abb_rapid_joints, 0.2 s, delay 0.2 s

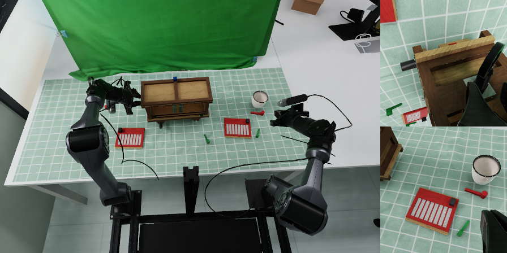R joints -32 54 -41 43 53 -65, 262 -320 236, 72 19 -67, 25 -97 -1, 0. L joints 9 101 -74 -39 56 -61, 409 240 148, 34 -50 -80, 93 7 35, 27. Camera -170 45 951, 48 -3 -88, -5 -100 1
T_ROB_R: MoveAbsJ [-32.1,54.0,-41.2,42.5,53.0,-64.6], vmax, fine, tool0;
T_ROB_R: g_MoveTo 0.0;
T_ROB_L: MoveAbsJ [8.8,101.3,-74.3,-39.5,56.0,-61.2], vmax, fine, tool0;
T_ROB_L: g_MoveTo 27.3;

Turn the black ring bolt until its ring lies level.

T_ROB_L: MoveAbsJ [7.9,102.9,-73.5,-41.1,54.1,-59.4], vmax, fine, tool0;
T_ROB_L: g_MoveTo 28.7;
